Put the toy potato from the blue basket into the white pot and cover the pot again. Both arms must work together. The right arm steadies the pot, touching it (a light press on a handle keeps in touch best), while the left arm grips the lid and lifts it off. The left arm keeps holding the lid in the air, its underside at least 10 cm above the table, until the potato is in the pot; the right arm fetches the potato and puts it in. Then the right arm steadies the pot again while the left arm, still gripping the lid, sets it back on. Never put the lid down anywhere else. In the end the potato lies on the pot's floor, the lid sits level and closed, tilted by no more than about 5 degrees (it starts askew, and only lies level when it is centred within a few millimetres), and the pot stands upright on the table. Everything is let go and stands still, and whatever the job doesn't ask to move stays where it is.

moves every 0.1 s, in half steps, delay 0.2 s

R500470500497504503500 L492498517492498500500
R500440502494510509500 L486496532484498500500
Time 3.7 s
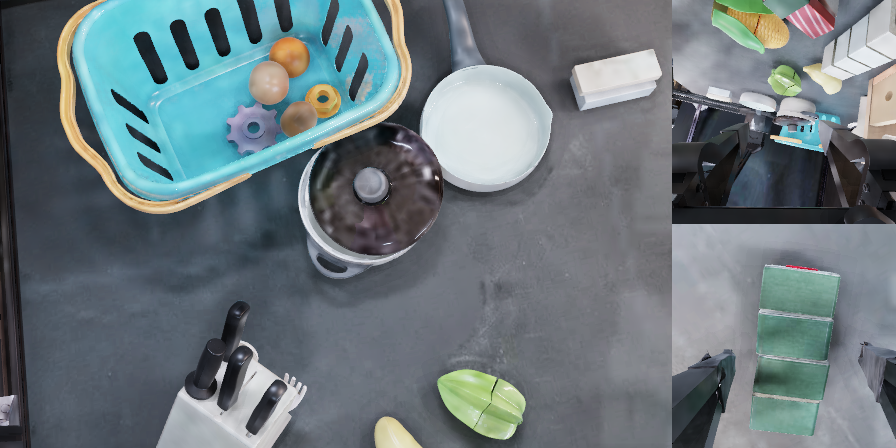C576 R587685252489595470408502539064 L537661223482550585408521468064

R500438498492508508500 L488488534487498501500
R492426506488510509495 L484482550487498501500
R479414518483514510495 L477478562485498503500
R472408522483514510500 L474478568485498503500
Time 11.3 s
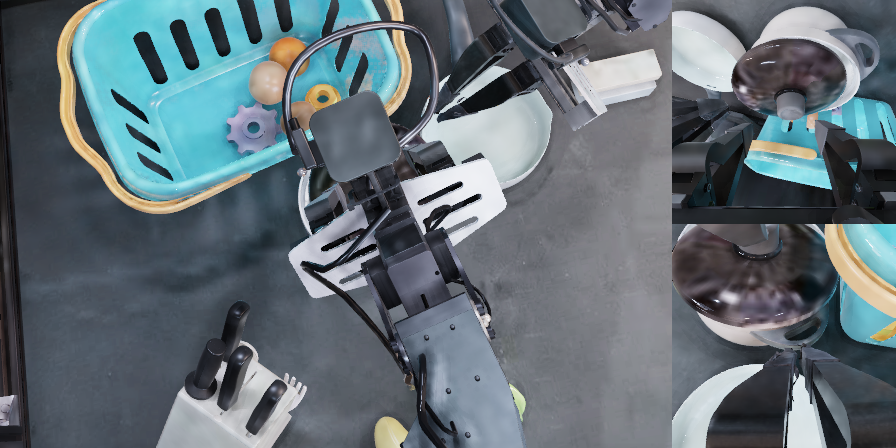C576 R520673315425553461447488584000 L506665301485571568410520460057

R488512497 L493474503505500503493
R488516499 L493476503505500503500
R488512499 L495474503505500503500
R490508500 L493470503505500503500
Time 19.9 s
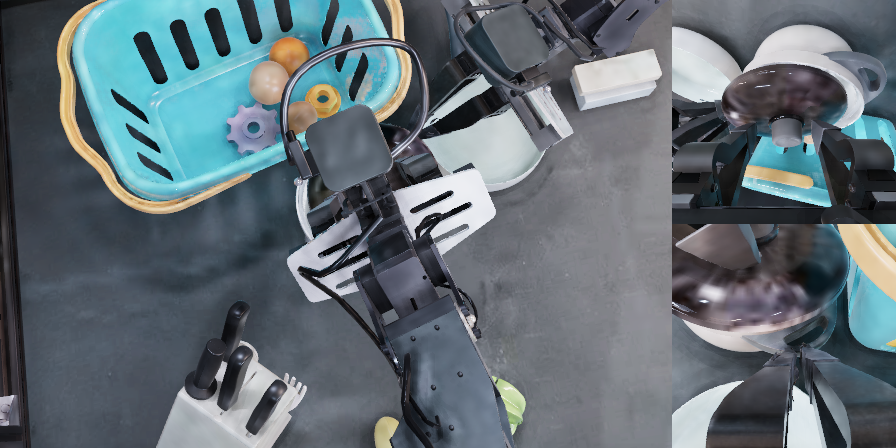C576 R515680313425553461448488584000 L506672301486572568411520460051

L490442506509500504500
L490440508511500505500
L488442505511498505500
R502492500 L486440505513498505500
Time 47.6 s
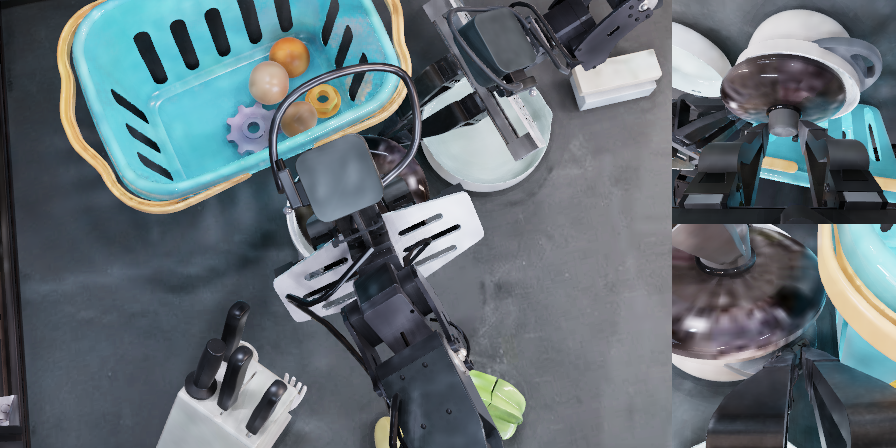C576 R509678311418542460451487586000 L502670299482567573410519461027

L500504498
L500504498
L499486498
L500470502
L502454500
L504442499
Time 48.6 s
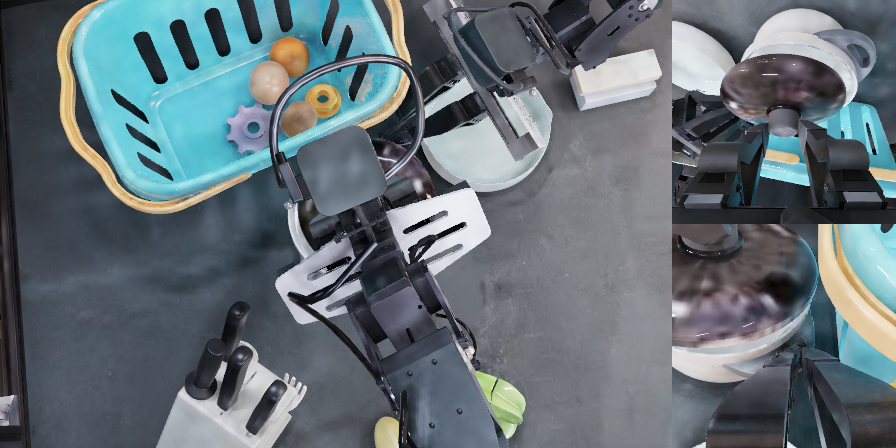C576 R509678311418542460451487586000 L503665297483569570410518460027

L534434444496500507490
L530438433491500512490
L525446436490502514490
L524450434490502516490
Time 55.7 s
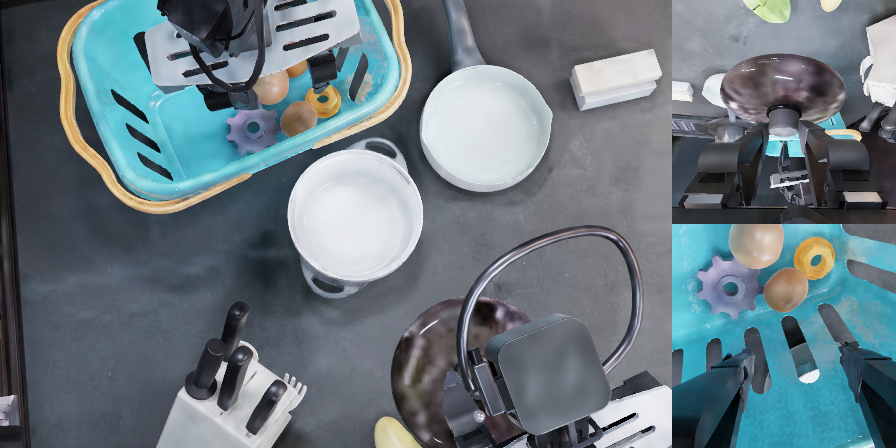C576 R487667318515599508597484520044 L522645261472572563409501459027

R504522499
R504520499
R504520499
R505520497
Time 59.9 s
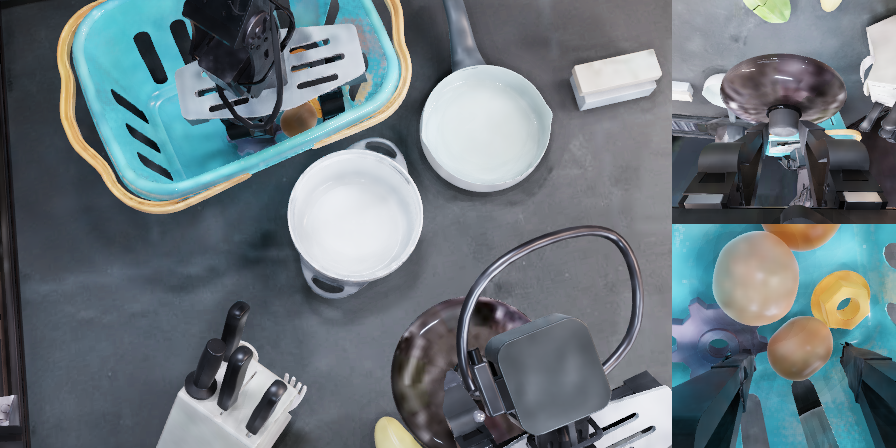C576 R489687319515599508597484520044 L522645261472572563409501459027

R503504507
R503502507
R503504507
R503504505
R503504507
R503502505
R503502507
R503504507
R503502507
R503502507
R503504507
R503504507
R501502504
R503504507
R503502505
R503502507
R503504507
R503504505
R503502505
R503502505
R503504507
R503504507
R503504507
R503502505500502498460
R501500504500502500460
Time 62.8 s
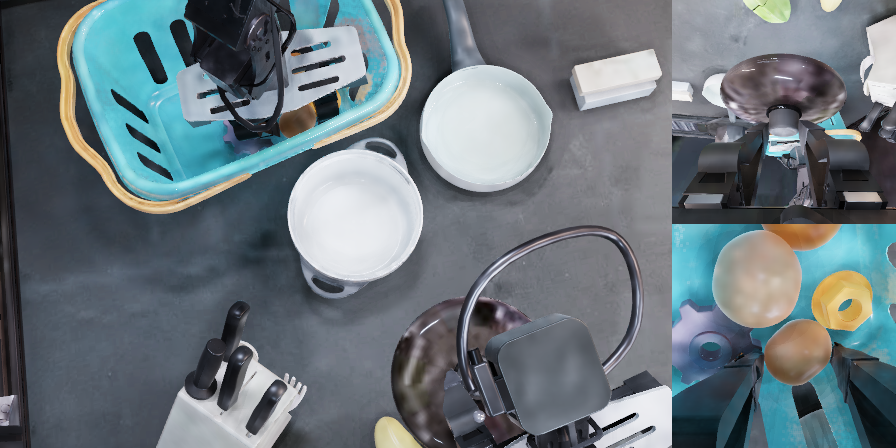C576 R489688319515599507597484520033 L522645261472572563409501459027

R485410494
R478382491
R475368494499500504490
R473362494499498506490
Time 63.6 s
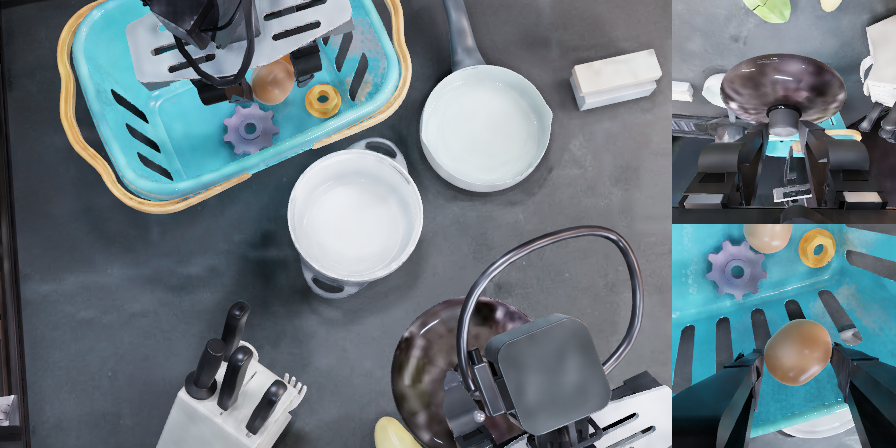C576 R486657315512599510595485526033 L522645261472572563409501459027

R548488435500488510490
R531494454501492506490
R531502456500492508490
R534512451500492508490
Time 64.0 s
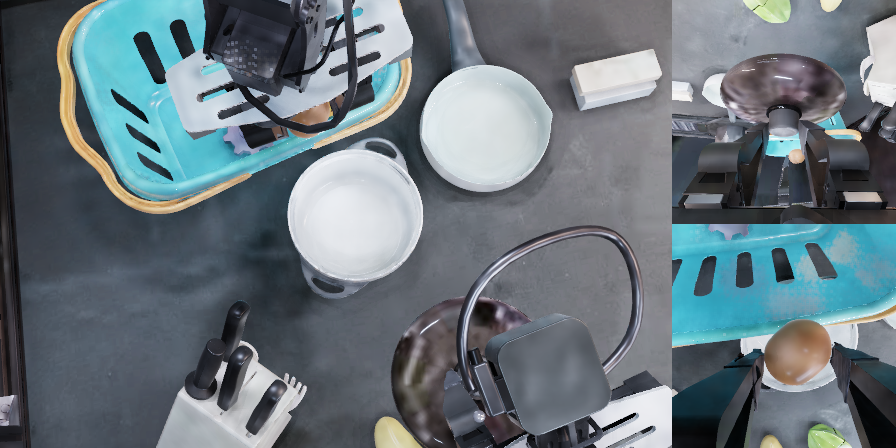C576 R494651305505599512593491536033 L522645261472572563409501459027

R545516439500488510490
R531534456500486510490
R512546476500488510490
R498548491500494508490
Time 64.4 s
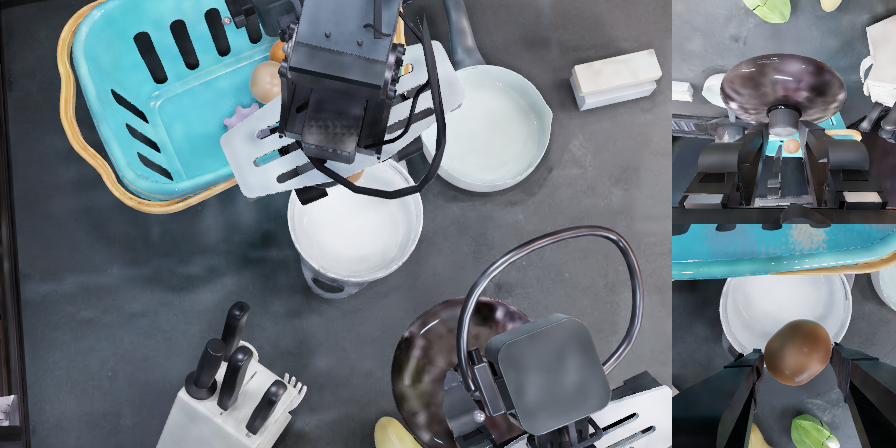C576 R501654297500599513590494543033 L522645261472572563409501459027

R496544499501494506490
R499536504501496504490
R499528504
R497524503
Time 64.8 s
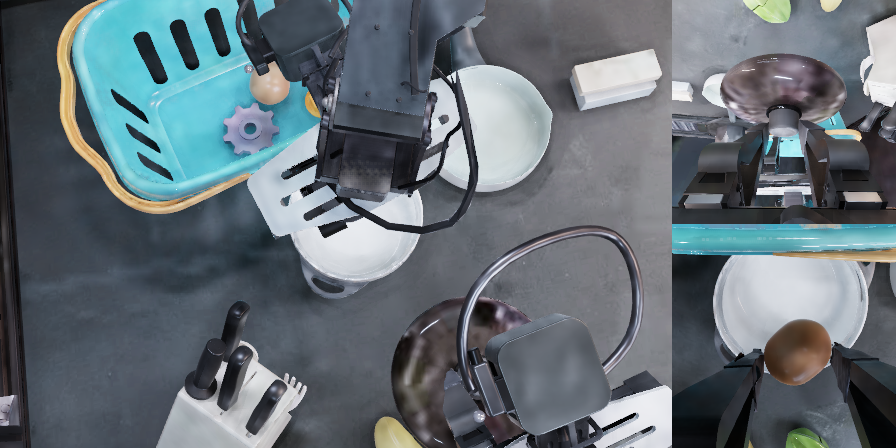C576 R502662295496599513588498547033 L522645261472572563409501459027

R497520503
R497518503501500502490
R497516503
R497516503
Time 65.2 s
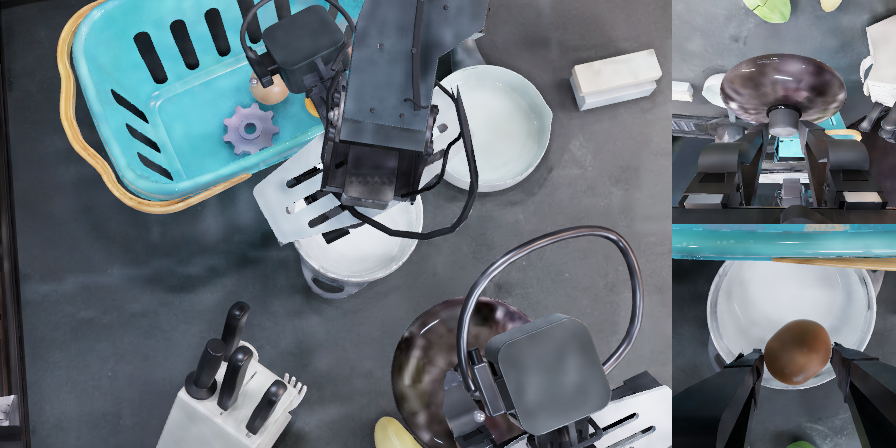C576 R502666295495599513588498548033 L522645261472572563409501459027

R497514503
R497508503
R497504505
R497502505
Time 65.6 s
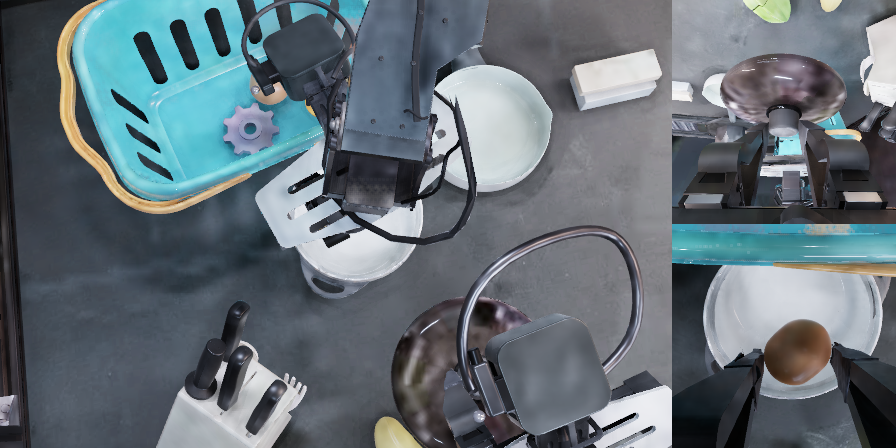C576 R502669295495599513587498549033 L522645261472572563409501459027

R497500503
R497500503
R497498503
R497498503
R497498503
R497498503
hold
R497498503
R499500504
hold
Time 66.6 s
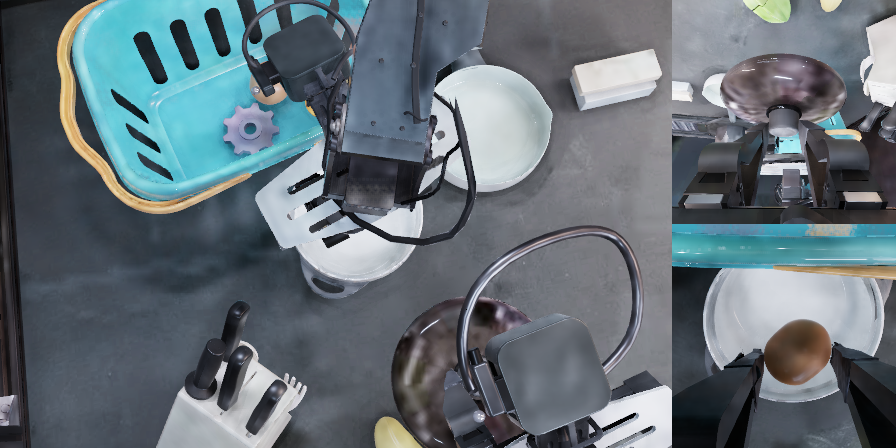C576 R502669295494599513587498549033 L522645261472572563409501459027

hold
hold
hold
R498496500
hold
R500496498
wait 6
R504522501
R508546502
R508560502
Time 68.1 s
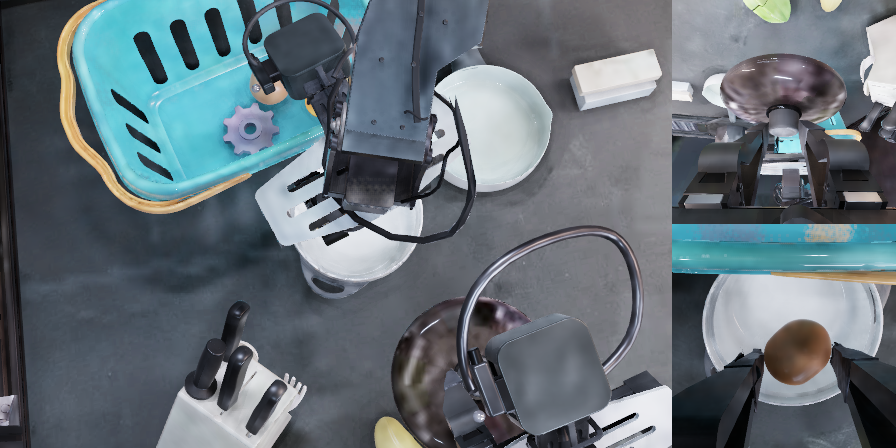C576 R502670295494599514588499548033 L522645261472572563409501459027

R509566504
R507558504
R507552506
R506548508
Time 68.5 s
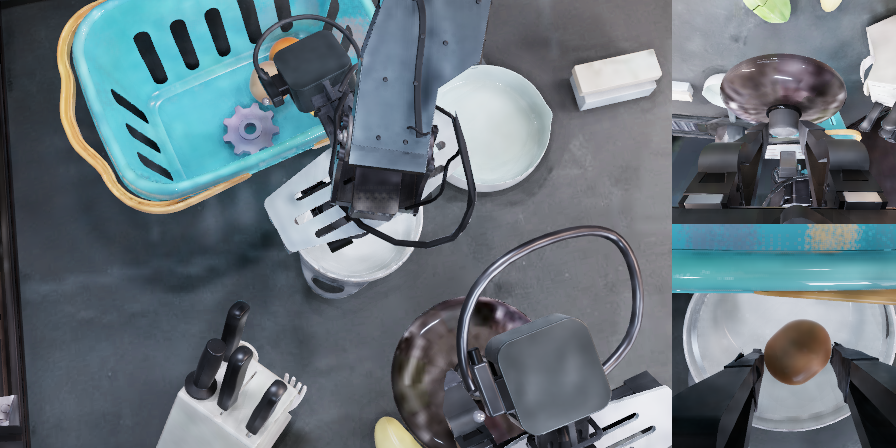C576 R503678295494599512588500548033 L522645261472572563409501459027

R506544508
R508532508
R510524509
R512516509
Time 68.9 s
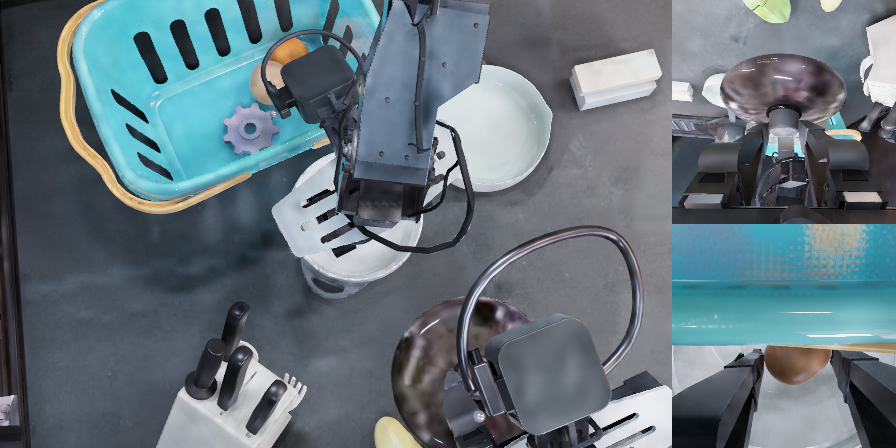C576 R504684296494599512588500548033 L522645261472572563409501459027

R512512511
R508510508502498500514
R505508505502498500511
R503506505502498500509
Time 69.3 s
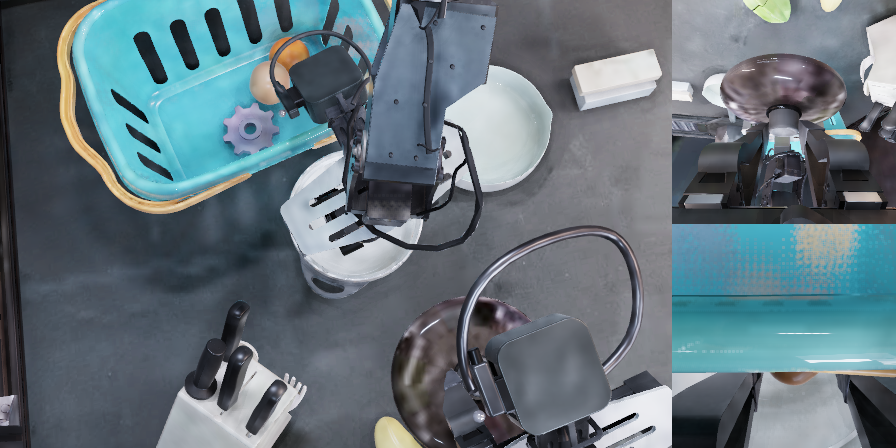C576 R505686297494599512588500548034 L522645261472572563409501459027

R503506505
R503506505
R503506505
R501476502
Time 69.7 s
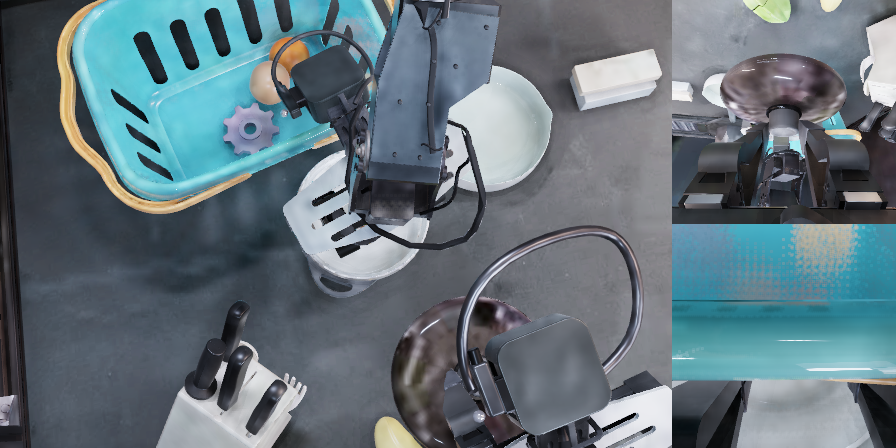C576 R505686297493599512587500549043 L522645261472572563409501459027

R501446502
R501442496
R514436495501490506483
R526430496504480511483
R528442496504480511490
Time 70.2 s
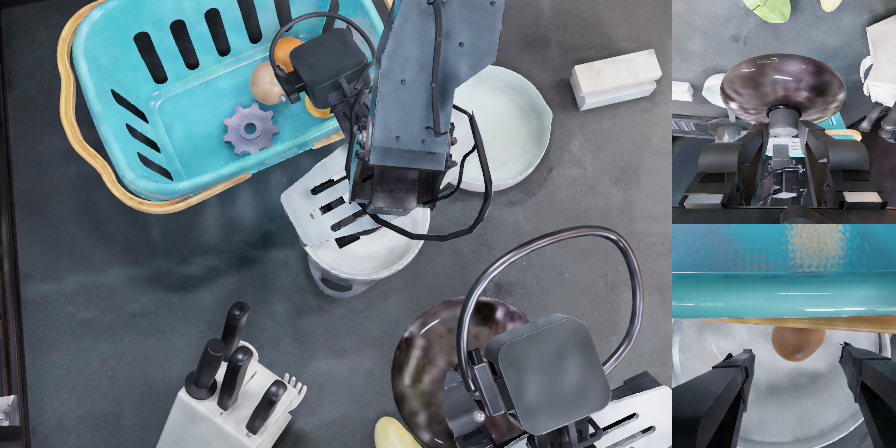C576 R505679298493599514587500548040 L522645261472572563409501459027

R525464500506474516493
R519478505508470520494
R523482507509464525491
R527484508508462527493
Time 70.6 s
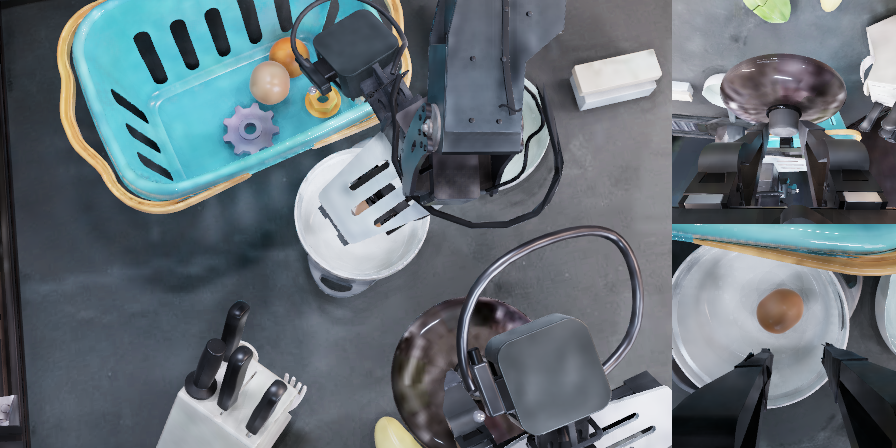C576 R510671298483597516580504560023 L522645261472572563409501459027

R526488512510460527491
R524492518512462526494
R522496522512462526494
R518496521512462526500
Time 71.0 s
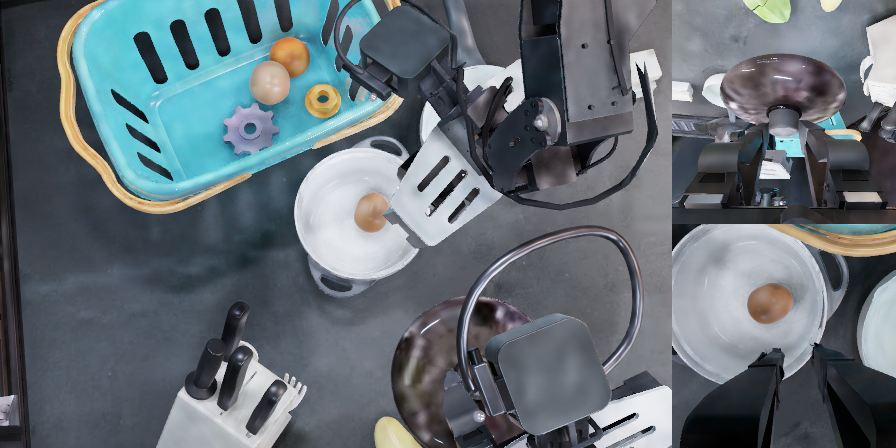C576 R515668300464592514563512577012 L522645261472572563409501459027

R513498522514460528493
R511500521514460528500
R506502520512460528500
R504504517512460526500
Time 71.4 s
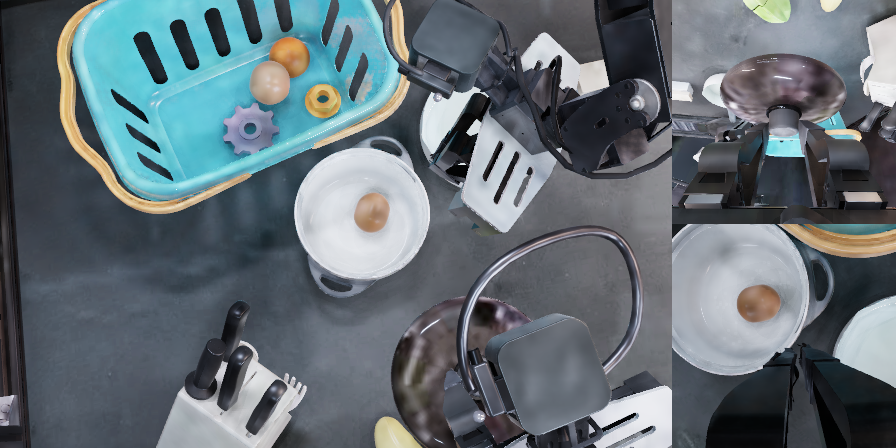C576 R518667303448585510542515589000 L522645261472572563409501459027

R500504516512462528500
R500504516514462528500
R498508518514460528500 L493510519498502501490
R495510519514460528500 L485522536
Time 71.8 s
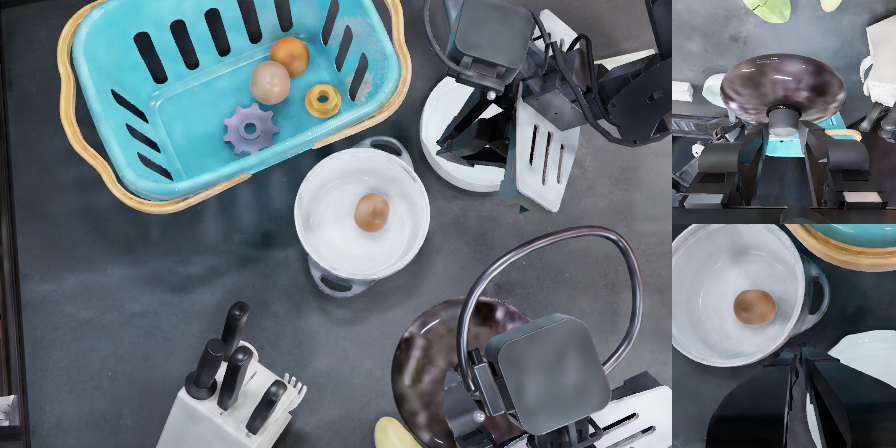C576 R520668306434575501519515597000 L522645261472572563409501459027

R496510516512464526500 L478534557
R497508514511468523500 L476540568
R495508511511472521500 L470540567
R495508513511472521500 L468540566
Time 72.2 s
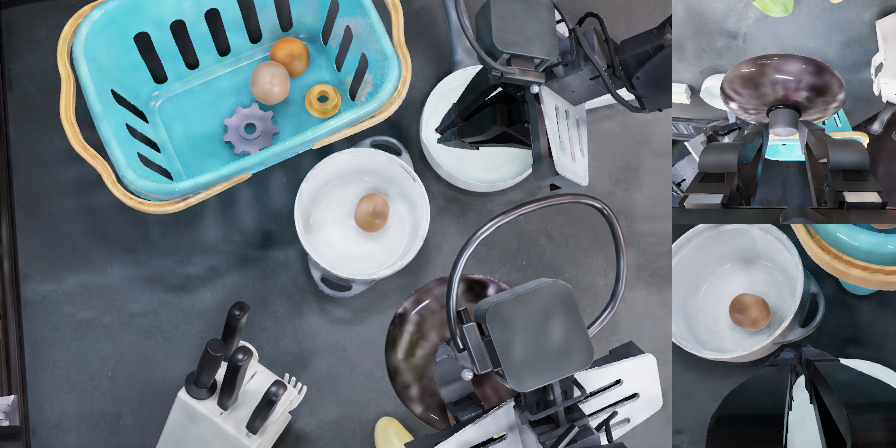C576 R520669309425565490495510599000 L520648267473573563408500460027

R495510513511472521500 L465540568
R495510513512474519500 L469534562
R495512511511470523500 L468530558
R493514511512466526500 L466528558
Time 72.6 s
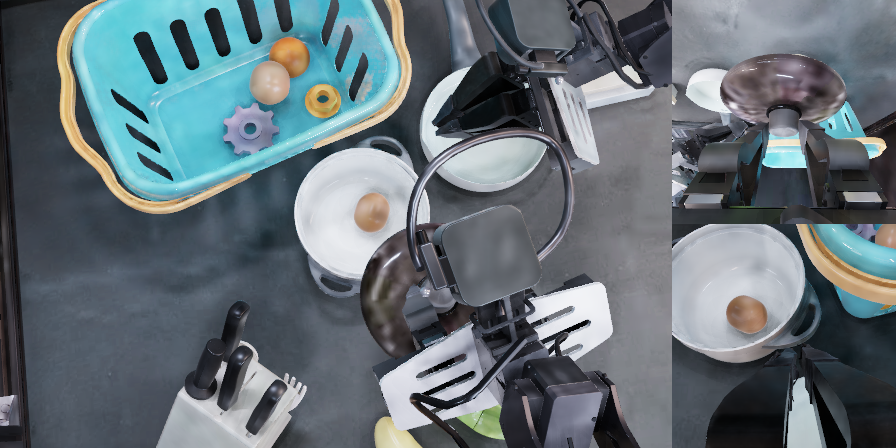C576 R519669311420557480479504598000 L516656278473573562408500460027

R496512509511474521500 L475518537
R488514507510478519500 L474516533
R484518508510480517500 L473512535
R481522510510482517500 L471512536
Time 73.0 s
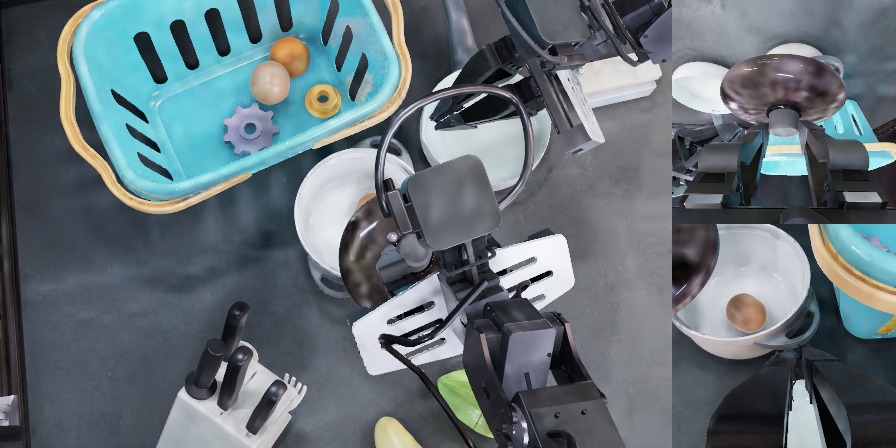C576 R519671313419549469463497593000 L512660286473574562408500460027

R488516507507488512500 L478506524
R486516507505490512500 L483504521
R485518505506490510500 L481504520
R485518505506490510500 L481504518
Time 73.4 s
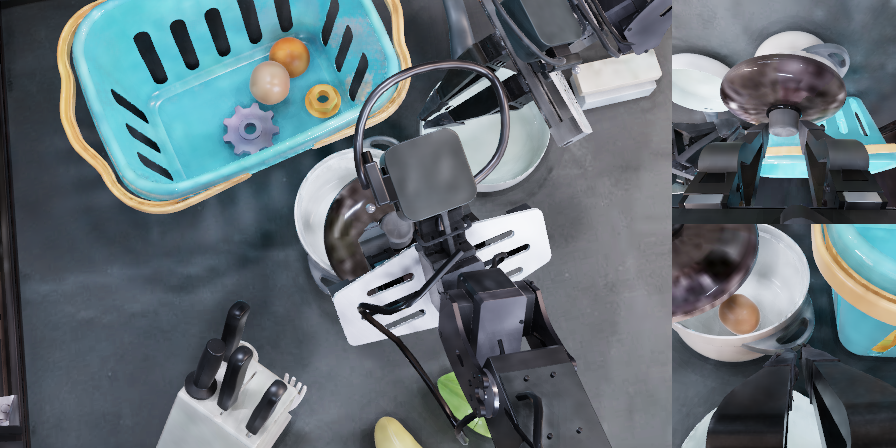C576 R517673313419545464456492589000 L509663291473573562408500460027

R485514505504492509500 L484504517
R488510505504496507500 L484498515
R493508504505498505500 L486500515
R495508505503498505500 L484498517
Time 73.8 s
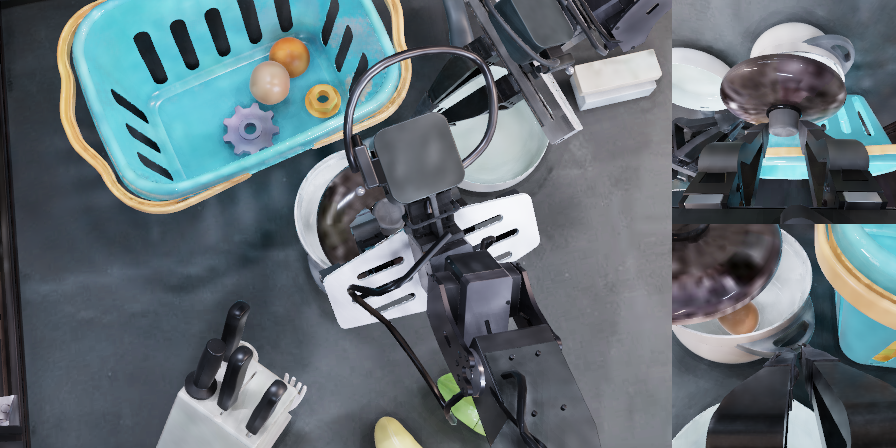C576 R515674314419543460452490587000 L508664294473573562408500460027

R495508505503498505500 L485498513
R493506504505500505500 L488496507
R495506505505500505500 L489496504
R495506505505500505500 L491496504
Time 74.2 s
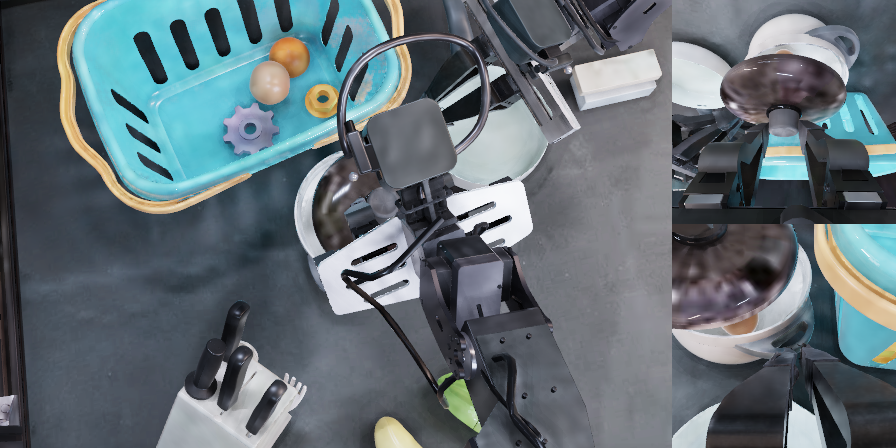C576 R515675314419543460451490587000 L507664296473573562408500461027

R495506505505500505500 L491498502
R495506505 L491496502
R495506505 L491496502
R495506505 L491498502
R495504505 L491496502
R495504503 L491494502
R495504505 L491496502
R495506505 L490498500
R495504505 L491494502
R495506505 L491494502
R495504505 L491496502
R495504505 L491496502
R495504505 L491496502
R495504505 L491496502
R495504505 L491496502
R497504503 L491496502
R495504503 L491496502
R495502503 L491496502
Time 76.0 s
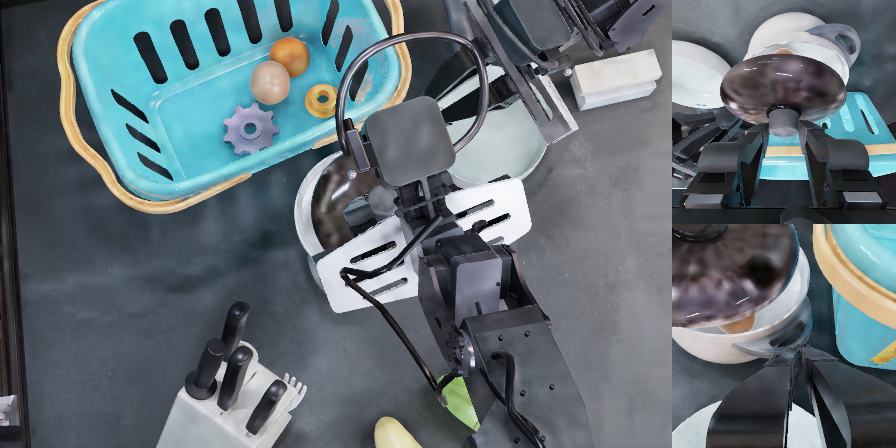C576 R515675314419542460451488587000 L507664296473573562408500460027

R497502503 L491496502
L491494502
R497502503 L491496502
L491496502
R497502503 L492498500
L494498501
L494498501
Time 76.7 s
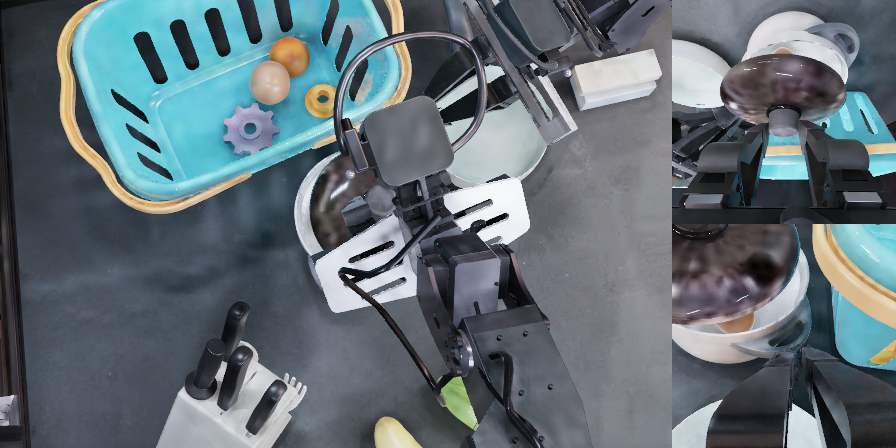C576 R514675314418542461452487587000 L507664296473573562408500460027

L494498501
R491502496 L487500503502500500490
R483504492 L481504504504500499490
R478506489 L476506505505500497490
R478506489 L478506505507500496490
R485504492 L483504504505498495490
R487504493 L490504506
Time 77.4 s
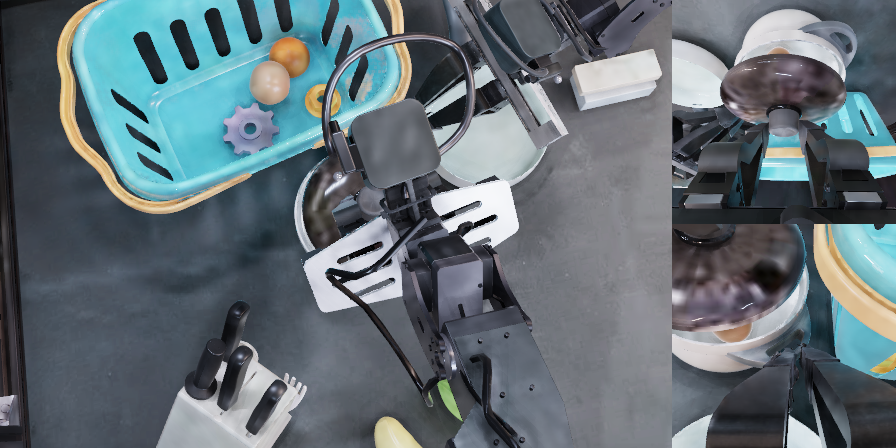C576 R512676313418542460451486586000 L505665297474573564408501461027

R488504491 L495506503
R489506493 L497502503
R493504496 L497500503
R496506499 L496498501
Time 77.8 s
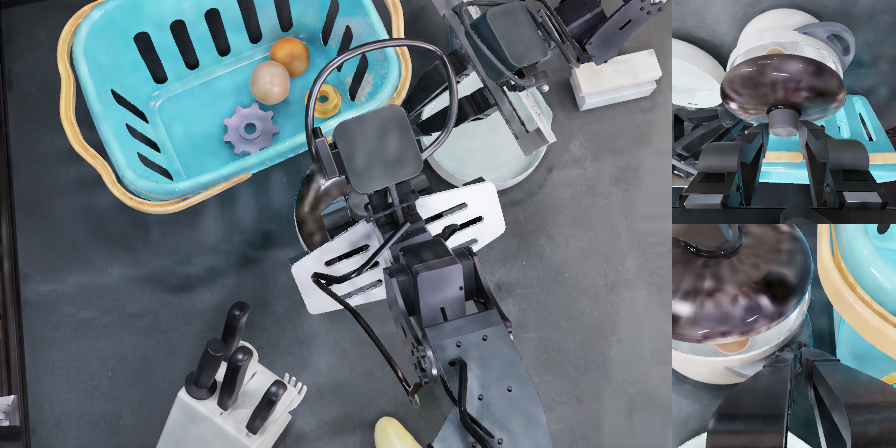C576 R510676312418542460451486586000 L503667297475572564408503461027

R499506498 L494500501
R499506498 L496498501
R499504498
R496504499 L494496501
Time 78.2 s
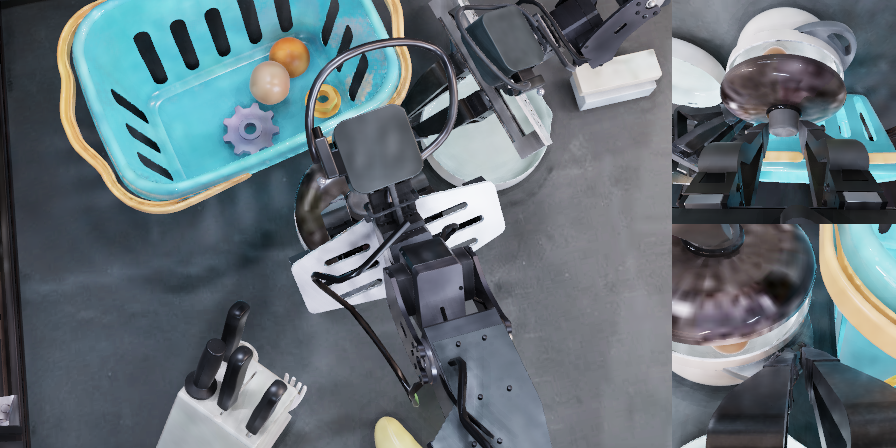C576 R510677312418542460451485586000 L503667297475572564408504461027

R499504498 L496498501
R499502498 L494500501
R498502500 L494500501
hold
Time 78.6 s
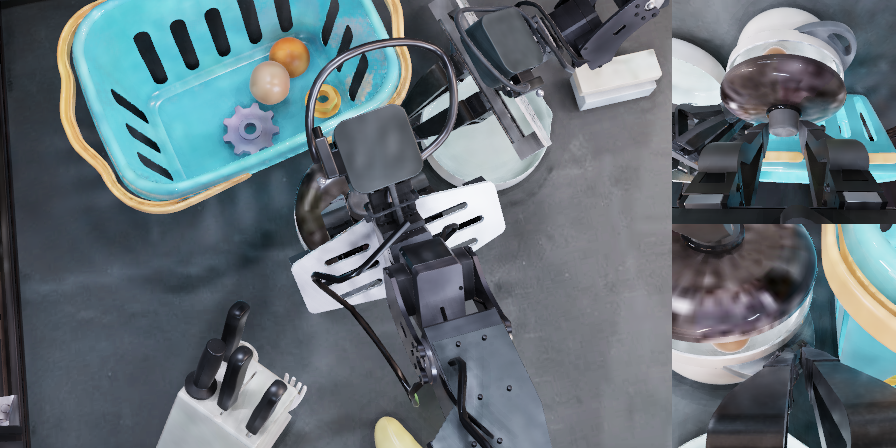C576 R510678312418542460451485586000 L503667297475572564408504461027

L496498501
L494498501
L496496501
L496498501
L494498501
L496498501
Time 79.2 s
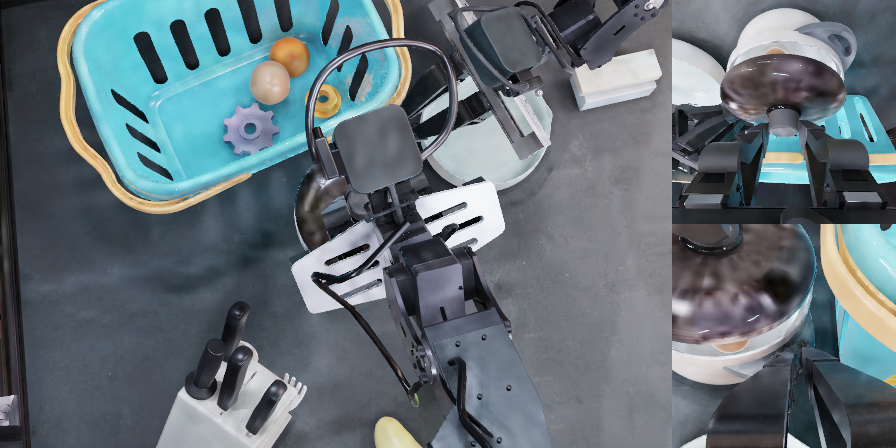C576 R510678312418542460451486586000 L503667297475572564408504461027

L494496501
L496496501
L494498501
L496496501
L496498501
L494496501
L494498501
L494494501
L494498501
L494498501
L494496501
hold
L494498501
L494496501
L494498501
L496496501
L496498501
L496498501
L496502501
L492504500
L492508500
L492510500
L492512498
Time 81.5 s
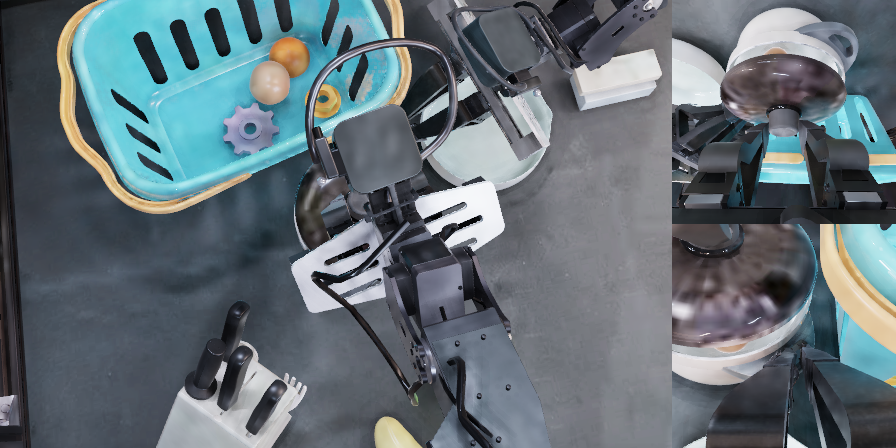C576 R509678312418542460451487586000 L503667298475572565408504461027

L494512499
L493510496
L495510497
L497510497
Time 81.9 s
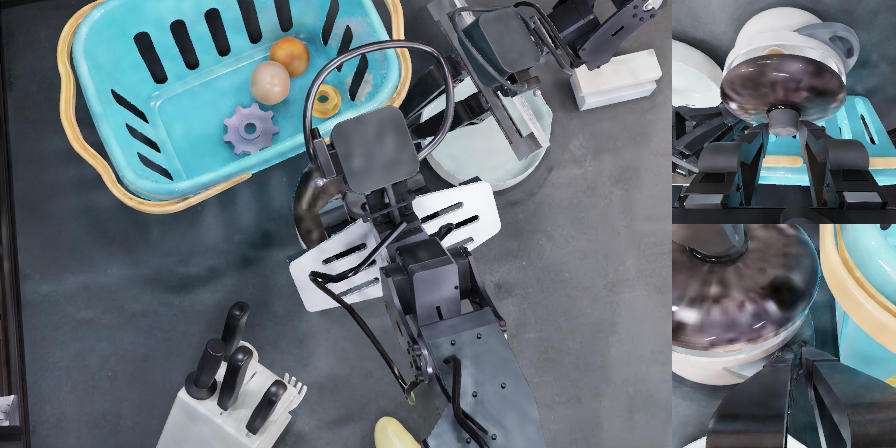C576 R509678312418542460451487586000 L503668298475572565408504461027

L497514495
L496516493
L497514495
L497514495
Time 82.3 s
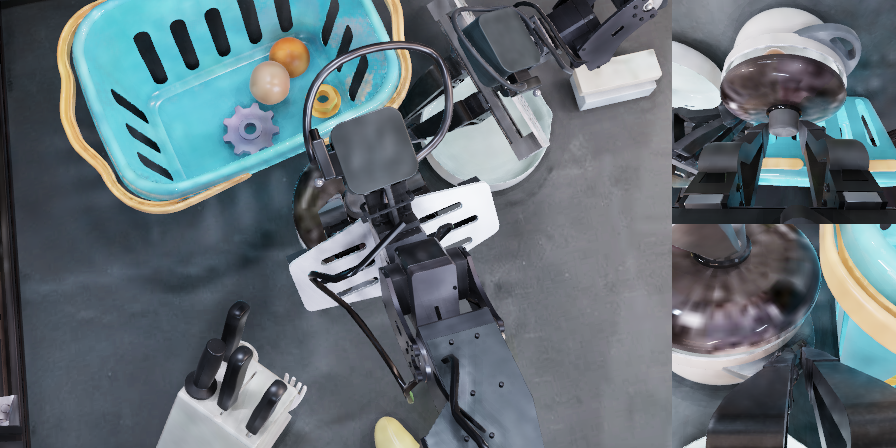C576 R509678312418542460451487586000 L503669298475571565408504461027

L497516493
L497512493
L497512495
L496510493
